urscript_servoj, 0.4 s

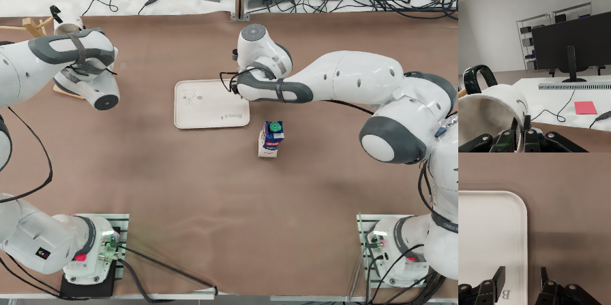R joints 41 47 2 -80 -4 128 43, 538 -34 63, 0 0 -100, 4 -100 0, 44. L joints -29 8 21 -135 133 131 -147, 666 536 282, 89 43 -16, 41 -90 -14, 6. Camera -38 29 1052, 32 1 -95, 0 -100 -1
servoj([0.7118, 0.8232, 0.0367, -1.3979, -0.0670, 2.2343, 0.7501]) # right
rq_move(123) # right
servoj([-0.5102, 0.1329, 0.3698, -2.3561, 2.3214, 2.2835, -2.5615]) # left
rq_move(237) # left

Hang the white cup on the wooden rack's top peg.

servoj([0.7118, 0.8735, 0.0345, -1.3900, -0.0682, 2.2761, 0.7496]) # right
rq_move(122) # right
servoj([-0.4786, 0.1381, 0.3849, -2.3802, 2.3972, 2.2819, -2.6510]) # left
rq_move(255) # left
